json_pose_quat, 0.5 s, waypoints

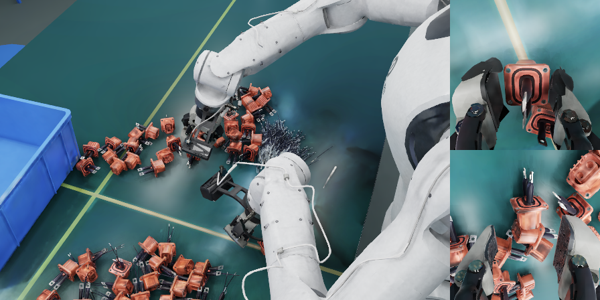R 543 -109 73, 24 4 -97, 97 9 25, 54. L 350 88 46, 33 -12 -94, -34 -94 0, 40. Camera 144 727 1001, 25 -65 -72, -93 -36 0
{"right": {"position": [0.543, -0.109, 0.073], "rotation": [0.078, 0.669, 0.733, 0.097], "gripper": 0.054}, "left": {"position": [0.350, 0.088, 0.046], "rotation": [0.031, 0.970, -0.170, 0.174], "gripper": 0.040}}

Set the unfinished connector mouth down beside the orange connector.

{"right": {"position": [0.547, -0.108, 0.067], "rotation": [0.080, 0.683, 0.721, 0.086], "gripper": 0.055}, "left": {"position": [0.346, 0.089, 0.045], "rotation": [0.037, 0.970, -0.169, 0.170], "gripper": 0.036}}
